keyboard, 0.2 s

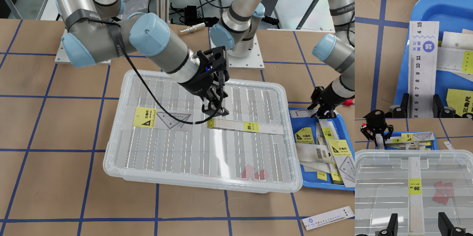R 166 537 354, 67 74 -4, -6 0 -100, 56. L 597 762 479, 3 100 7, 11 7 -99, 34. Camera 830, 5 87 49, 100 -6 0

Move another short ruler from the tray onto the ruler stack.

R> d33 r19 w13 q2 l1 x1 L> a11 r53 s4 e2 j1 x11
